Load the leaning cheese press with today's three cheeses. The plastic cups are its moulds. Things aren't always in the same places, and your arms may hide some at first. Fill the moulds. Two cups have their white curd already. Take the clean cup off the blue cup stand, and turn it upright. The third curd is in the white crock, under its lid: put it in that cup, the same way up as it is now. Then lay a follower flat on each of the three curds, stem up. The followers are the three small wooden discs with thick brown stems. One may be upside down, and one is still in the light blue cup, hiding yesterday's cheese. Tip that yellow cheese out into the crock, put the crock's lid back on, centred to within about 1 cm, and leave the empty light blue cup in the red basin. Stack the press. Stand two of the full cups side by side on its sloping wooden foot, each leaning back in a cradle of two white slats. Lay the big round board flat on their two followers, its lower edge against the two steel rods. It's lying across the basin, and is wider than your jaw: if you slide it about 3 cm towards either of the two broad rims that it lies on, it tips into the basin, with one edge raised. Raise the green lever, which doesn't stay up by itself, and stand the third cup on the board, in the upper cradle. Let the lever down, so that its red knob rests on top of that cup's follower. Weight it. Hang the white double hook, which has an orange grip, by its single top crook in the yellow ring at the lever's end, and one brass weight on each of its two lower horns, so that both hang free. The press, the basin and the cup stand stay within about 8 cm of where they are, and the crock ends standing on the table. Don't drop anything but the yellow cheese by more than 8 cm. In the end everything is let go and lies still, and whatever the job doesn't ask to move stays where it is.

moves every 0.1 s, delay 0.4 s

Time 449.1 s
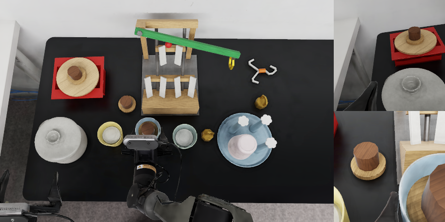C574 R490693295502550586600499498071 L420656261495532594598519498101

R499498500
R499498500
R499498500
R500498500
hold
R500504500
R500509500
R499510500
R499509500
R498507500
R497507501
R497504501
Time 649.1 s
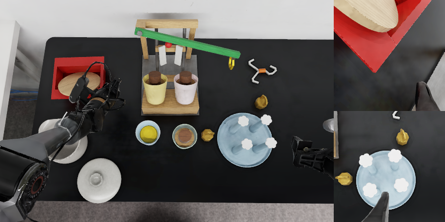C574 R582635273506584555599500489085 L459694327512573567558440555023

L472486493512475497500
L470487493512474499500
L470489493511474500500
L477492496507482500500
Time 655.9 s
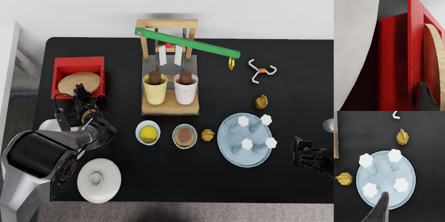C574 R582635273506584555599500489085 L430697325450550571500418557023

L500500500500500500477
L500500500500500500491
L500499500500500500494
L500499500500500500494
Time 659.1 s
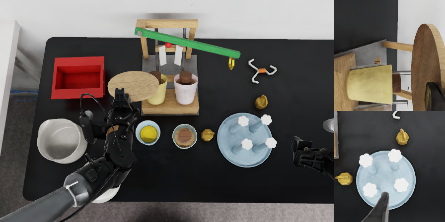C574 R582635273506584555599500489085 L475659308497557582504418557007

L524501501499506495494
L521504503499505495494
L518505503499504496494
L515503503500503497494
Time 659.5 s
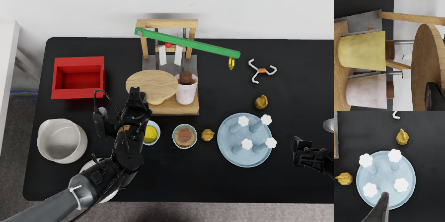C574 R582635273506584555599500489085 L486655307510556582504417556007

L513502503500503497494
L512501502500502497494
L512501502500502497494
L511501502500502497494
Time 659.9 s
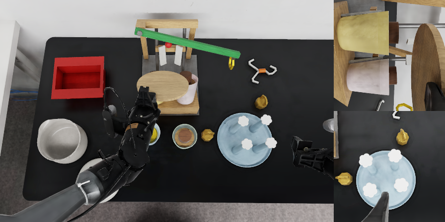C574 R582635273506584555599500489085 L492657308516557581503418557007

L508500502
L506498501
L504497501
L503496501
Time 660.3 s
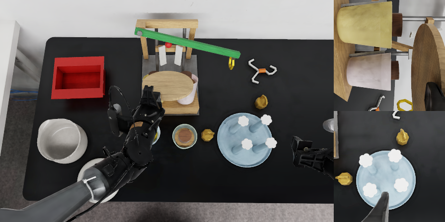C574 R582635273506584555599500489085 L495659308518557580502418558007

L502497501
L502497500
L502497500
L502497500
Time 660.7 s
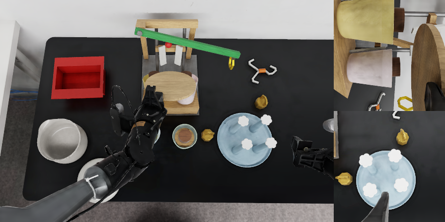C574 R582635273506584555599500489085 L497659309520557580501418558007

L502497500
L502497500
L502497500
L502497500
L502497500
L502497500
L502497500
L502497500
L502498500
L502498500
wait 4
L500509505
L501519511
L501525517
L500527520499500500494
L499523523
L499519524
L499512517
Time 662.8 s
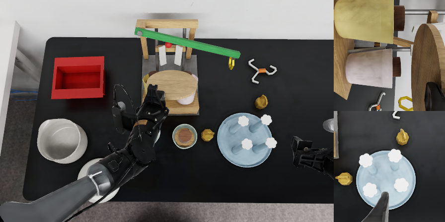C574 R582635273506584555599500489085 L498662311521556580502418557007

L498510515
L498510514
L498510514
L498510512
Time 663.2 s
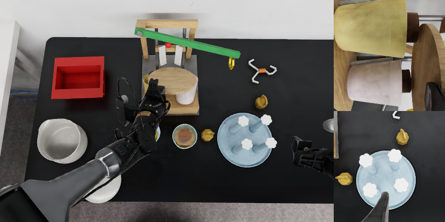C574 R582635273506584555599500489085 L498669317521557579503419558007

L498508510
L498507509
L498506508
L498506507
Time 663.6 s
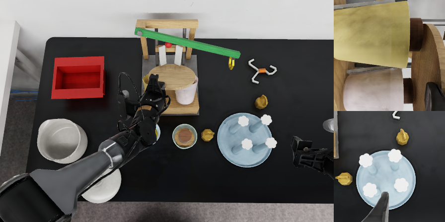C574 R582635273506584555599500489085 L498673322521557579503419558007

L498507507
L498507506
L497505504
L497504503
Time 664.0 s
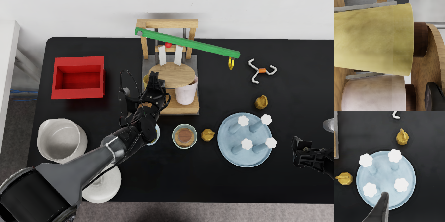C574 R582635273506584555599500489085 L498675324522557579503419558007

L497504503
L497504503
L497504503
L497504503
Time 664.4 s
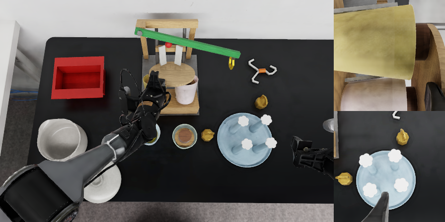C574 R582635273506584555599500489085 L498675325522557579503419558007

L497504503
L497504503
L497504503
L496504503
L495504502
L495504502
L495504502
L495504502
L495504502
L495504502
L495504502
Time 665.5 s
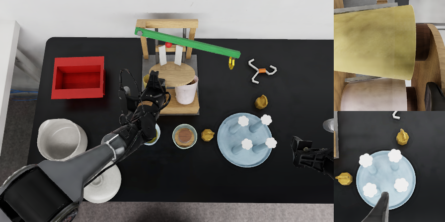C574 R582635273506584555599500489085 L498675325522557579503419558007

L495504502
L495504502
L495504502
L495503502
L495503501
L495502500
L494502500
L494502500
L494502500
L495502500
L495502500
L495503501
L495503501
L496504502
L496504503
L496504503
L496504502
L496504502
L496504502
L496504502
L496504502
L496504502
L496503502
L495503503
L493504503
L492504503
L491504503
L491504503
L491504504
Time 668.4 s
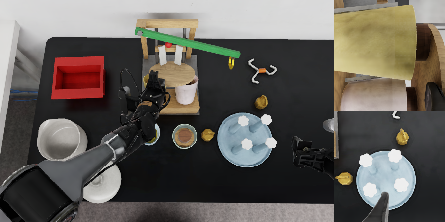C574 R582635273506584555599500489085 L498676325522557579503419558007

L491504504
L490504504
L491504504
L491504504
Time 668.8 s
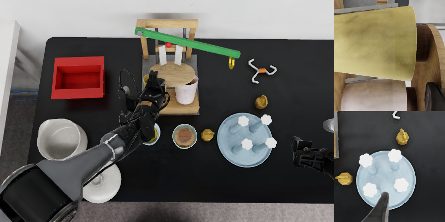C574 R582635273506584555599500489085 L498676325523557579503418558007

L491504503500497501494
L491504503500497501494
L491504504
L491504504500497501494
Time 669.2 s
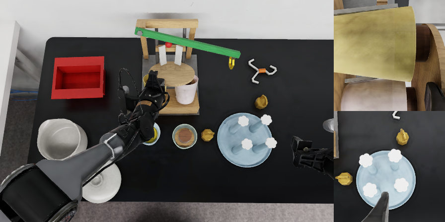C574 R582635273506584555599500489085 L498676325523557579503418558007

L491504504500497501494
L491504503
L490503502
L489502501
L489502500
L488502499
L491501498
L491501498
L492501499
L493501500
L494502500
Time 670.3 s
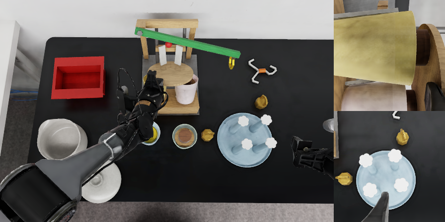C574 R582635273506584555599500489085 L497676325523557579502419558007

L495502501
L495503502
L496503503
L497503503
L498504504
L497503504
L497503503
L496503502
L496503503
L496503502
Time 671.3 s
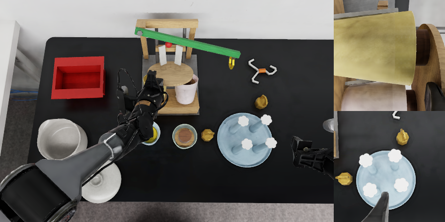C574 R582635273506584555599500489085 L497676326523557579503419558007

L496503502
L496503502
L496503502
L496503503
L496503502
L496503502501499501514
L496503502501499501514
L496503502500498501511
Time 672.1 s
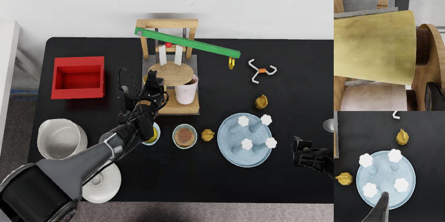C574 R582635273506584555599500489085 L497676326523557579503419558007

hold
hold
hold
L502498499
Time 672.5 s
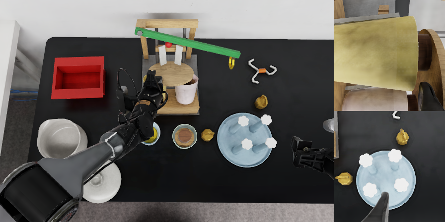C574 R582635273506584555599500489085 L496677326521557580503418558019

L502498499
L499491487
L496483475
L493480467501502503508
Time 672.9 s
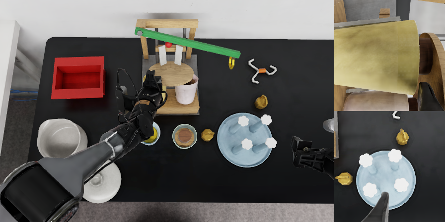C574 R582635273506584555599500489085 L495677326520557579503419558019

L495479463501504507508
L497486465502507513518
L497492468502508517514
L497498471502509520521
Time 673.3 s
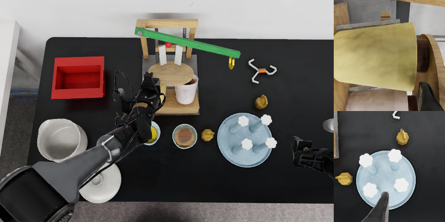C574 R582635273506584555599500489085 L494675323519558580503419558021

L498501473503510521515
L498503474502510522521
L498504475502510522515
L498506476502510522522
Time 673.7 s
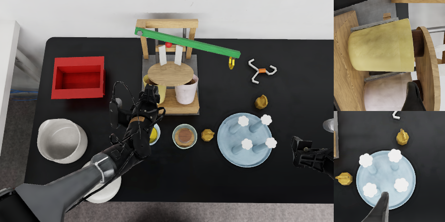C574 R582635273506584555599500489085 L492671313516558579518419556043

L498507477502510522515
L498508477502510522517
L498509477501510522511
L497513477501510523508
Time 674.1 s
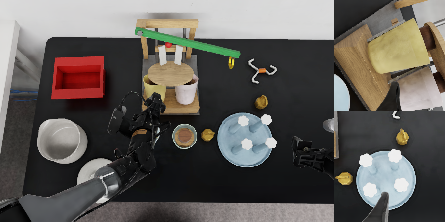C574 R582635273506584555599500489085 L491672306510560579543425551071

L496516477501510523500
L496518477501510523500
L496518477501510523500
L496518478502510523500
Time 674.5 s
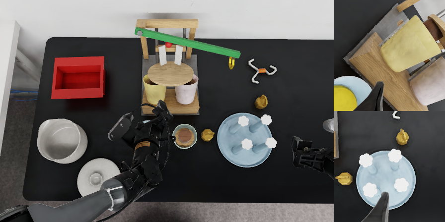C574 R582635273506584555599500489085 L490674300505560580564437543091

L495519479502510523500
L495521479503510523500
L494522479503510523500
L494522480503510521500
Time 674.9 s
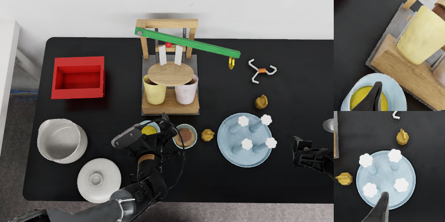C574 R582635273506584555599500489085 L489678293499559581582454534093

L494520483503510519500
L495517486503508515500
L497514490503507512500
L497512493502506510500
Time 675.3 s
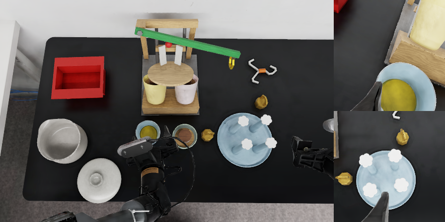C574 R582635273506584555599500489085 L488684288495556583593473524093

L497511494502506508500
L498510495502506507500
L498509495502505506500
L498509495502505506500
